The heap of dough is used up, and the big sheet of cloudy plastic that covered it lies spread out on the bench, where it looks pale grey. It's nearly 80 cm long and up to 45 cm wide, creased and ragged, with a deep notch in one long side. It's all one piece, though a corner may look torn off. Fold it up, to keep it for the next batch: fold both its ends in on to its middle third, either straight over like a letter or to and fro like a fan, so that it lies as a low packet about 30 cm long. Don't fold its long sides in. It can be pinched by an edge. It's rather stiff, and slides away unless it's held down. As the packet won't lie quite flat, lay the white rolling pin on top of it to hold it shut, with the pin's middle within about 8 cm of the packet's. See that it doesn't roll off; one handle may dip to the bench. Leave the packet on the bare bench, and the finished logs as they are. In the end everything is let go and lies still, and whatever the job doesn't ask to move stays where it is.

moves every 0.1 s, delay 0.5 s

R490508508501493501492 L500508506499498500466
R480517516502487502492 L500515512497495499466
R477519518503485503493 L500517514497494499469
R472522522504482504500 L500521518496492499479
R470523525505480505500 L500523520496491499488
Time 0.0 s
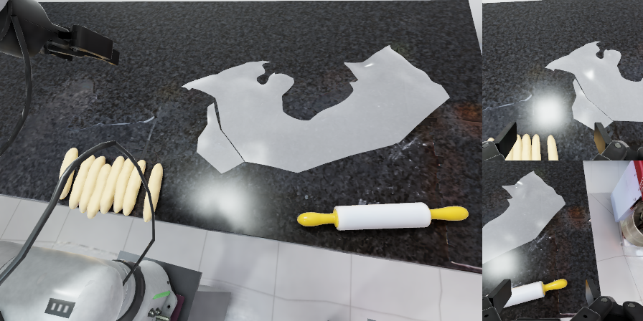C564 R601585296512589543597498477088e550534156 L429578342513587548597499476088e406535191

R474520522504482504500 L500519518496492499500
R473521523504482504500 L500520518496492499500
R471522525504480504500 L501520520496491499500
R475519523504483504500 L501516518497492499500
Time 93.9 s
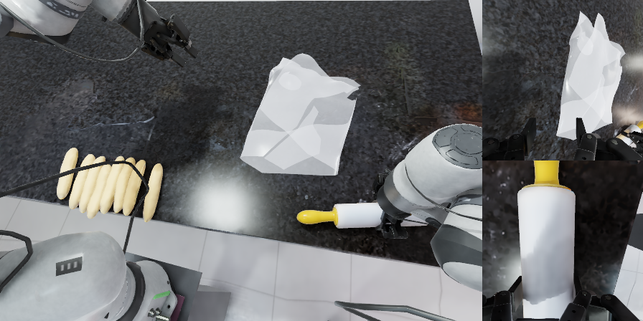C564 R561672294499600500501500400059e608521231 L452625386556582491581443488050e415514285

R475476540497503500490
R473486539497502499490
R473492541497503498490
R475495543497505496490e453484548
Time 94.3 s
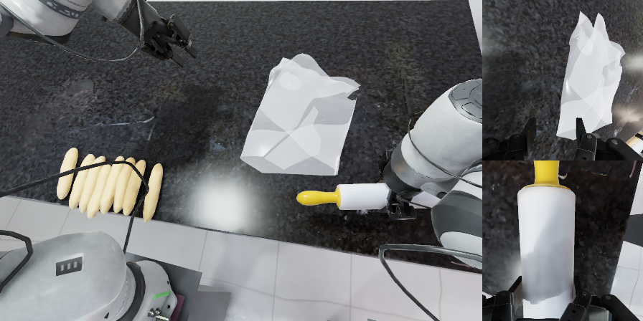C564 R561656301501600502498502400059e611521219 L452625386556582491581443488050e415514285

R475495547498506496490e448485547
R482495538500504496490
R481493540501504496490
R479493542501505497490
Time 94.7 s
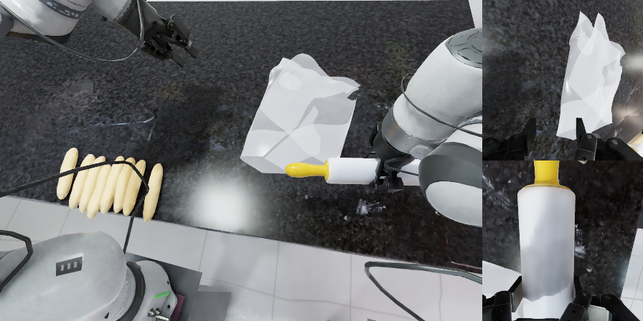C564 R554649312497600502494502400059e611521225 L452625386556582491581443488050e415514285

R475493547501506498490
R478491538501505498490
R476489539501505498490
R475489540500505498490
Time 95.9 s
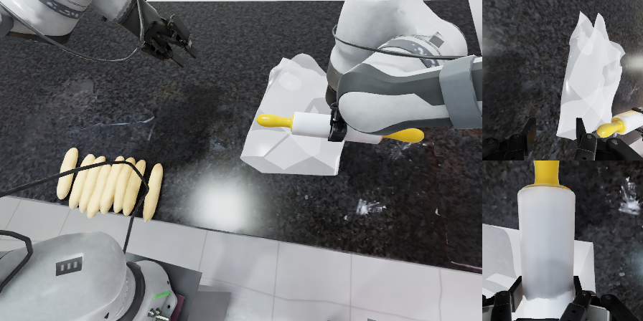C564 R538650342500600501480501402059e593523255 L452625386556582491581443488050e415514285

R473496544500505499490e495532536
R476506541e498538537
R479515537
R483520532
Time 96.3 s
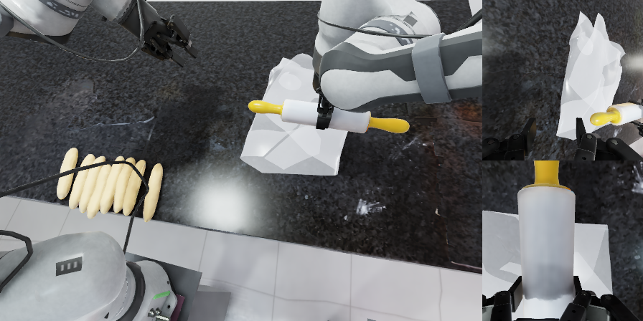C564 R532650352500600500475500403059e591528263 L452625386556582491581443488050e415514285

R487520526
R488514521e502529520
R488502518e504522513
R488497515
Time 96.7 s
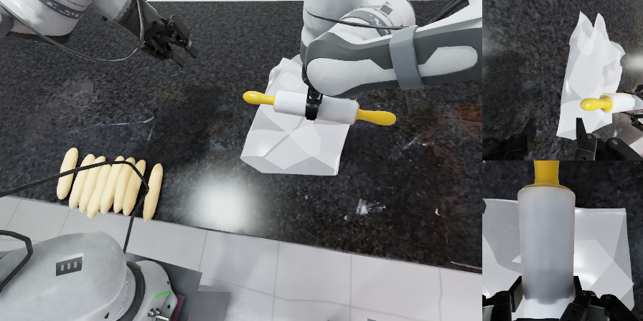C564 R528654361501600500471500404059e590536272 L452625386556582491581443488050e415514285

R489496511
R490497509
R491495507e504512505
R491497505e505513505
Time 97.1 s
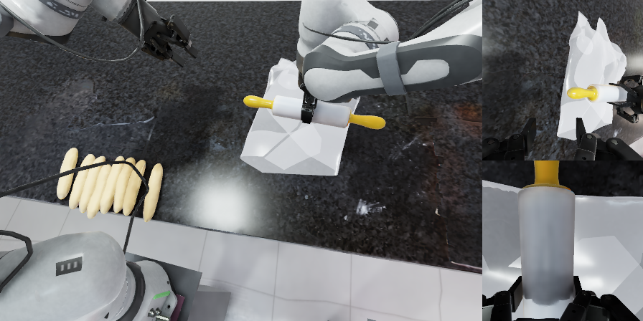C564 R527665365500600499471499404059e591546279 L452625386556582491581443488050e415514285

R490496505
R490496505
R492501503
R492504502
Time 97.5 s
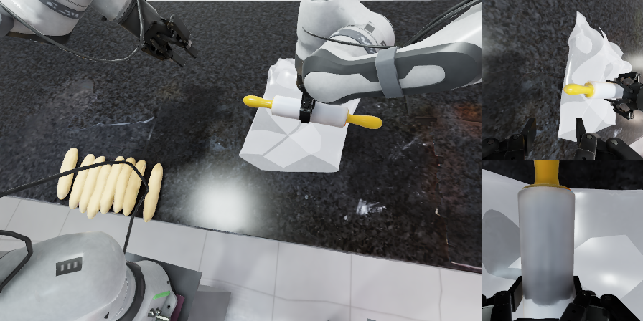C564 R527667367500600499471500404059e593550281 L452625386556582491581443488050e415514285

R492503501e505514505
R493500502e504511504
R493501500
R493503499
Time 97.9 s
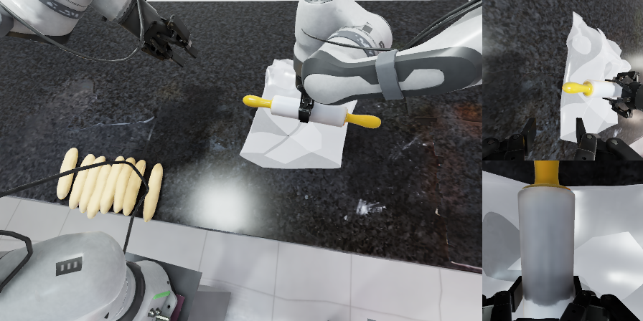C564 R526668368501600500470501405059e594552282 L452625386556582491581443488050e415514285

R493503499
R493503498
R493502498
R493502498
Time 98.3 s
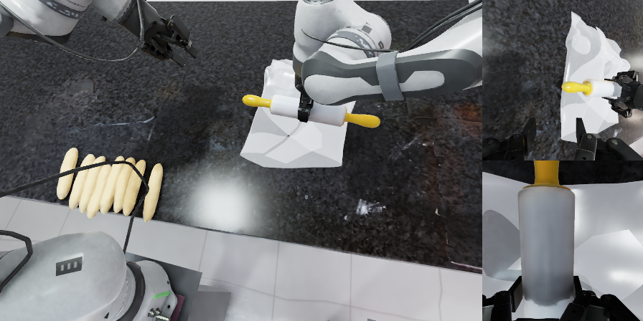C564 R526668369501600501470501404059e594553282 L452625386556582491581443488050e415514285

R493502498
R494501498
R494503497
R494503497
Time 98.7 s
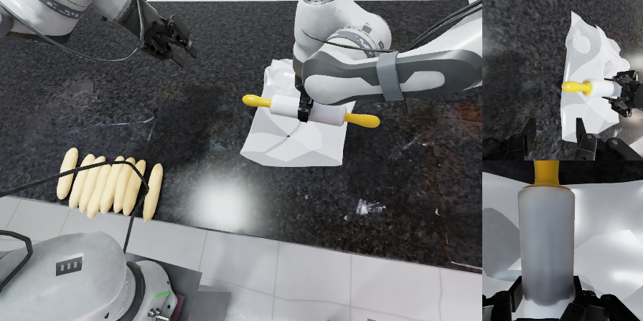C564 R526668369501600501470501404059e595554282 L452625386556582491581443488050e415514285

R494502497
R494502497
R494502497
R494502497
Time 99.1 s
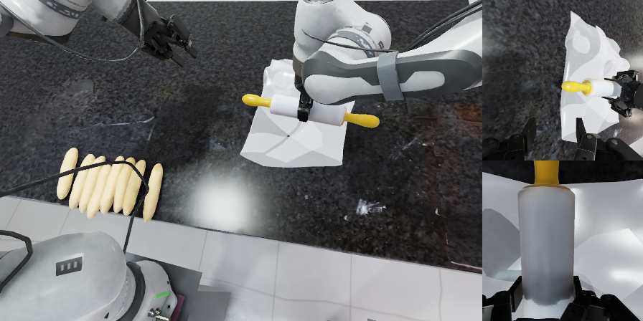C564 R526668369501600501470501405059e595554283 L452625386556582491581443488050e415514285

R494502497
R494502497
R494502497
R494502497498499501530
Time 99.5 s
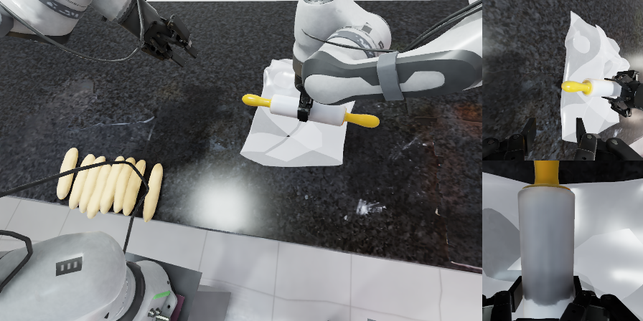C564 R526668369501600501470501405059e595554283 L452625386556582491581443488050e415514285

R494502497498499501530
R494502497498499501530
R494500499499499501523
R496496502500499500514
R497492504501500500505
R498490505
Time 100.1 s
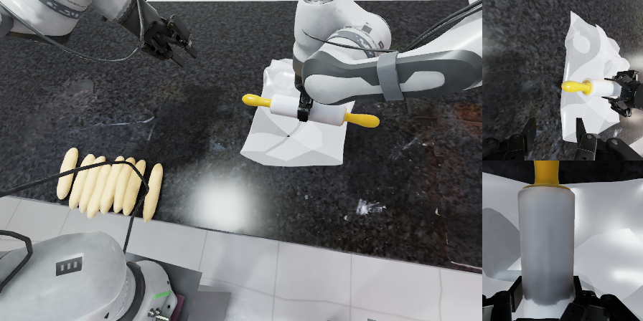C564 R526668369501600501470501405063e595554283 L452625386556582491581443488050e415514285

R498491504
R499493502
R500497500
R501499499
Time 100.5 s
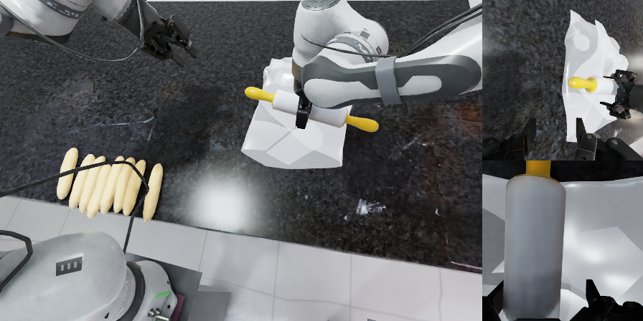C564 R525671367500600499471499404088e595556283 L452625386556582491581443488050e415514285

R502499499
hold
hold
hold
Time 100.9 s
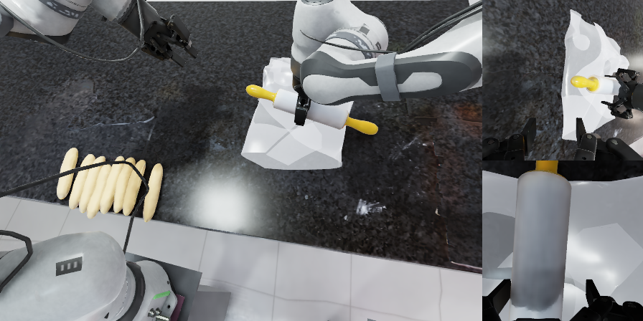C564 R524669369499600500471500404088e595556283 L452625386556582491581443488050e415514285

hold
hold
hold
hold
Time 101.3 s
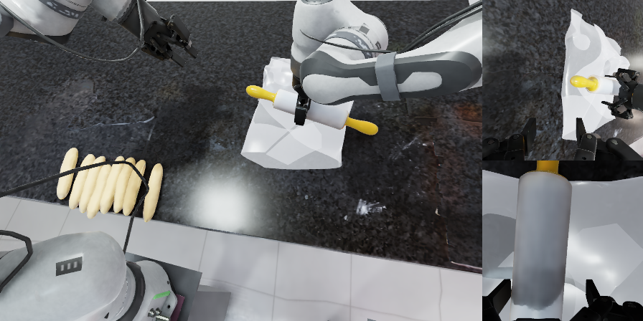C564 R524669369499600500471500404088e595556283 L452625386556582491581443488050e415514285

hold
hold
hold
R500501498
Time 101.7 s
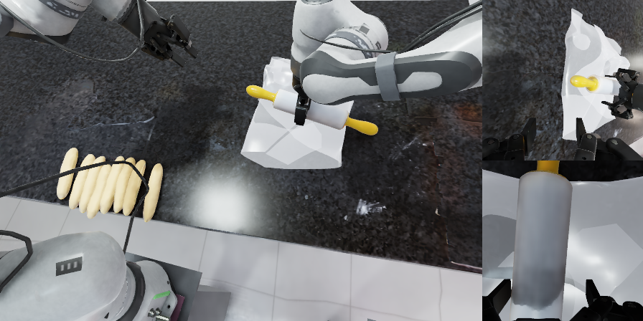C564 R524669369499600500471500404088e595556283 L452625386556582491581443488050e415514285

R500501498
R500501498
hold
hold
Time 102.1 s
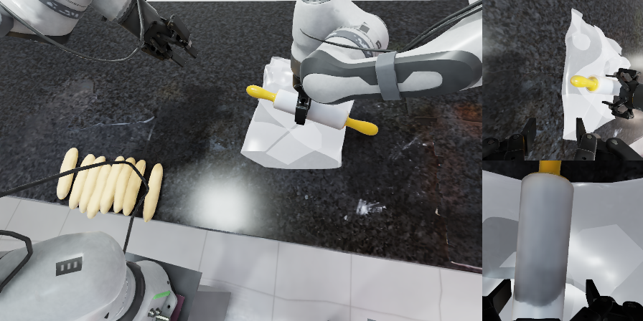C564 R524668369500600500471500404088e595556283 L452625386556582491581443488050e415514285

hold
hold
hold
hold
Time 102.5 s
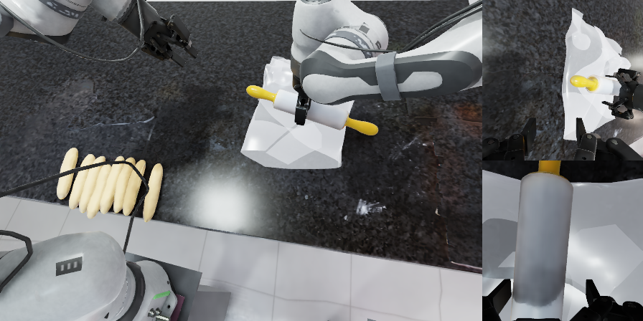C564 R524668369500600500471500404088e595556283 L452625386556582491581443488050e415514285

hold
hold
hold
hold
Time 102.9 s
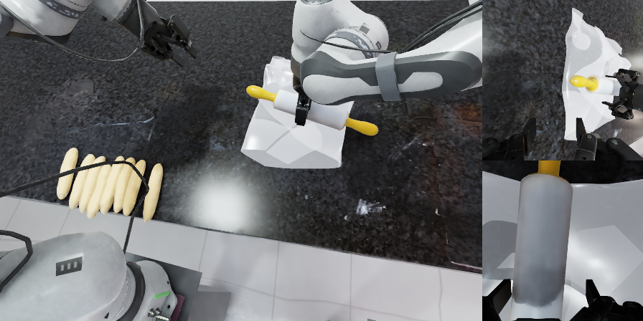C564 R524669368500600500471500404088e595555283 L452625386556582491581443488050e415514285

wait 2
R500496503
R501491505
R502487508
R502484510
R501487508e504504501
R500491505e504507502
R499495503
R499498503
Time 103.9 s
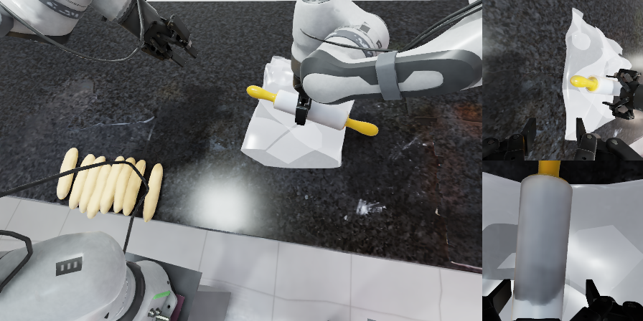C564 R525668368500600500470500405088e595555283 L452625386556582491581443488050e415514285

R499499503
R499499503
R499500503
R498501504
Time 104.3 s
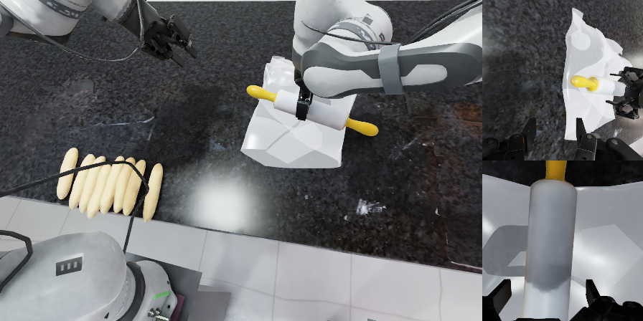C564 R525665370500600501469501405088e595553282 L452625386556582491581443488050e415514285

R499503503
R499503502
R499502501
hold
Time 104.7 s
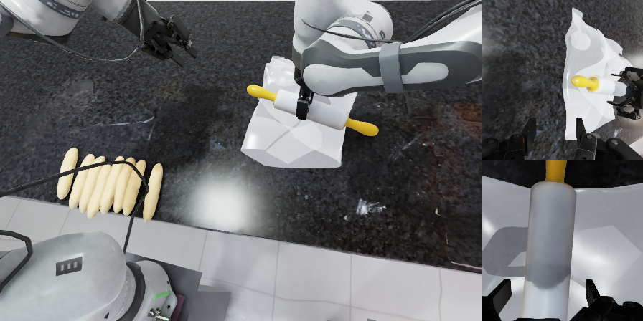C564 R525664370501600500469501405088e595554282 L452625386556582491581443488050e415514285

hold
hold
hold
hold
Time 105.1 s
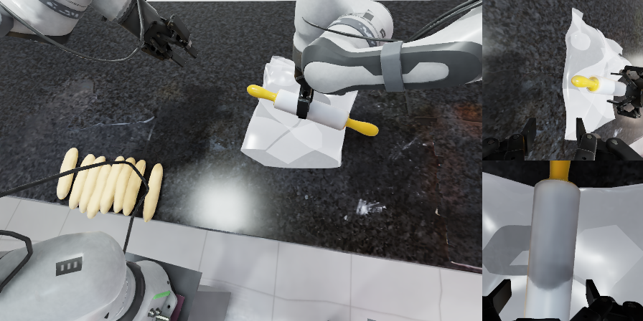C564 R525664371500600500470500404088e596556283 L452625386556582491581443488050e415514285

hold
hold
hold
hold
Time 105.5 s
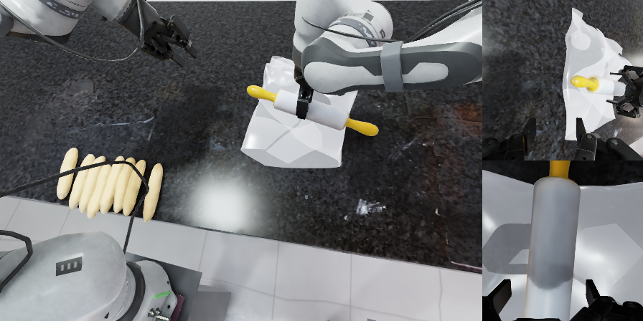C564 R525664371499600500471500404088e596556283 L452625386556582491581443488050e415514285

hold
hold
hold
hold
hold
hold
hold
hold
hold
R500501499
R500501498
R500501498
R500501499
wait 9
R500479500
R501457499
R509443495
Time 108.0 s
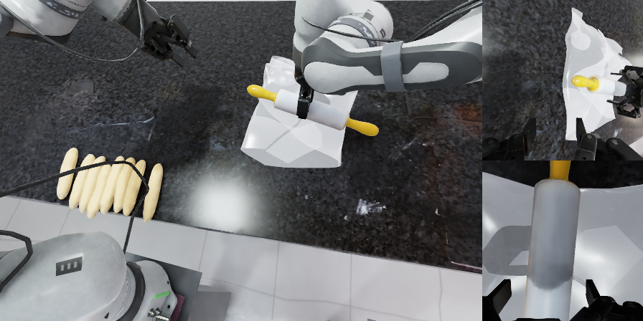C564 R525664371500600500471500404088e596555283 L452625386556582491581443488050e415514285

R518435490
R531447484
R539462478
R540476475497498501500
R541482474497498502500
R540483473498498502500
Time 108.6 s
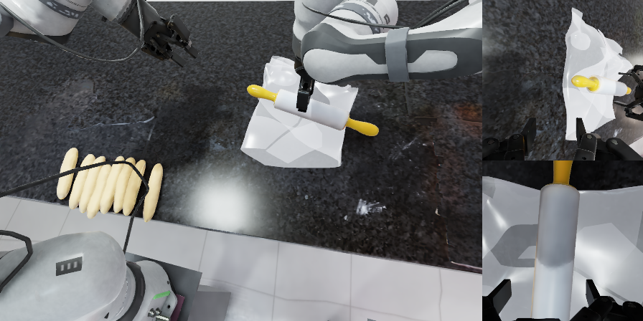C564 R525657372500600501470501405088e596552281 L452625386556582491581443488050e415514285

R539482474498498502500
R539480474499498502500
R539479475499497502500e519480461
R538479475499497502500e517481461
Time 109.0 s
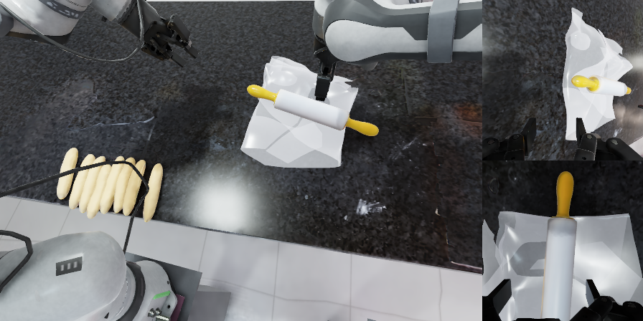C564 R536642368502600502469502405088e601543272 L452625386556582491581443488050e415514285

R539479476499498502500
R538479477
R535480478500498502500
R525483483500498502500
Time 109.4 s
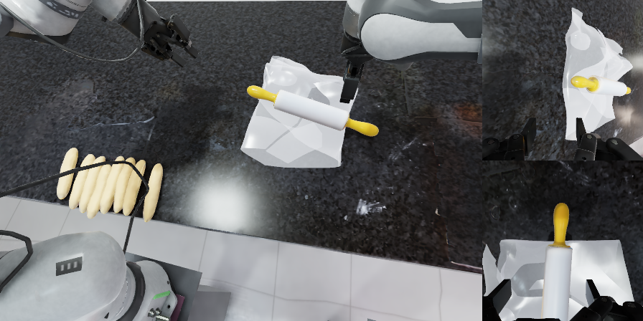C564 R548639363502600501469501405088e608539264 L452625386556582491581443488050e415514285

R520485485500497503500
R516486487500497503500
R515486488500498503500
R514486489500498502500
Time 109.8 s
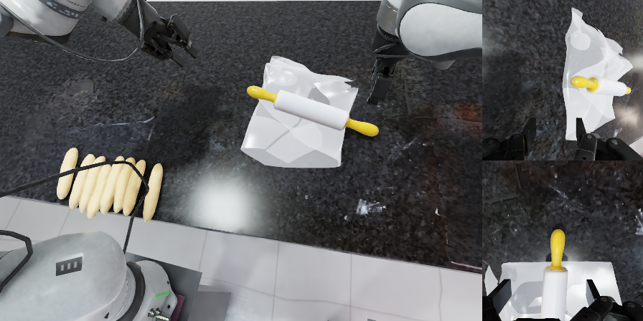C564 R562634356502600499469500405088e612534254 L452625386556582491581443488050e415514285

R512487490500498502500
R510487491500498502500
R508488492500498502500
R508488492500498502500
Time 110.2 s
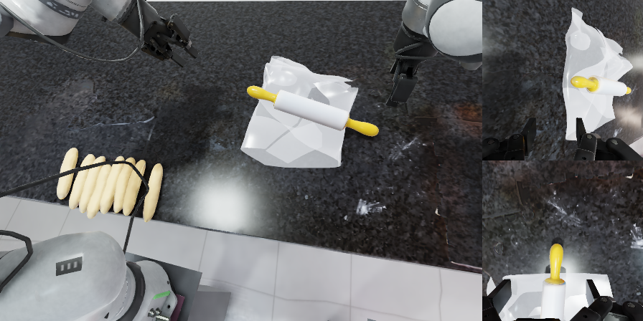C564 R569631353502600500469500405088e615532247 L452625386556582491581443488050e415514285

R508488492500498502500
R507488493499498502500
R505489494499498503500
R502490495500498503500
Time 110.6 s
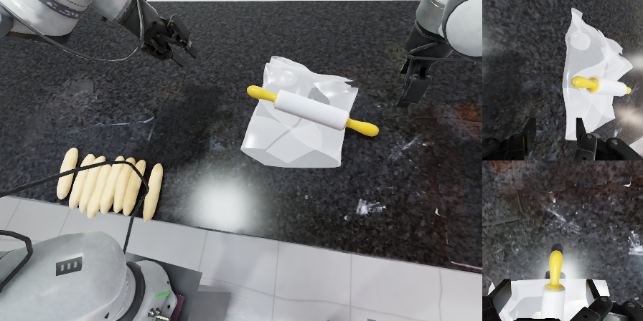C564 R573630351502600500469501405088e616531243 L452625386556582491581443488050e415514285

R501490497500498503500
R500490497500498502500
R499491497500498502500
R499491497500498502500
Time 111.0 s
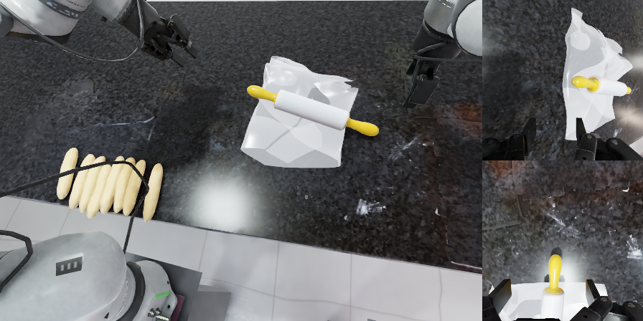C564 R576629350502600500469501405088e617531241 L452625386556582491581443488050e415514285

R500492498
R500495498
R500498499
hold
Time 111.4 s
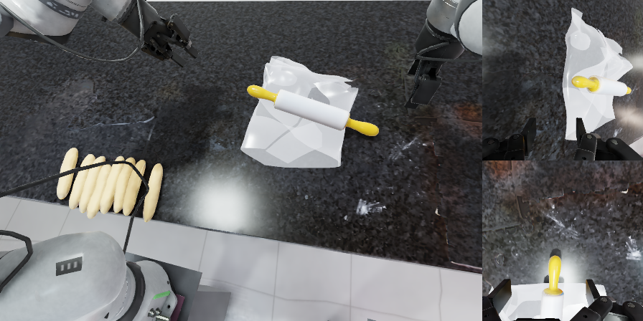C564 R576629349502600500469500405088e617531241 L452625386556582491581443488050e415514285

R498501500
R497501500
R498501501
R498501501
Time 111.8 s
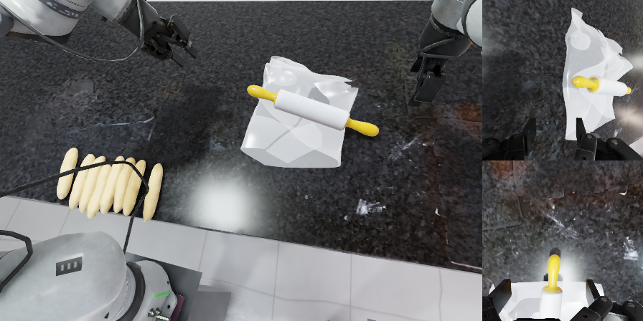C564 R576627349501600500471500404088e617530240 L452625386556582491581443488050e415514285

hold
hold
hold
hold
hold
